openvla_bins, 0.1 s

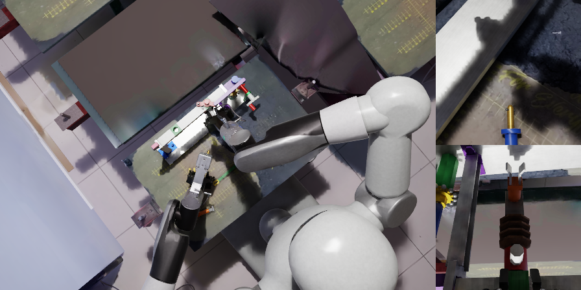R -12 -94 1110, -33 -40 86, -82 57 -5, 19. L -56 103 1293, 13 -40 91, 96 27 -2, 29. Camera 1302, 0 -8 -100

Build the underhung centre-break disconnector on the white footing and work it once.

128 128 128 128 128 128 68 130 123 129 128 128 128 103
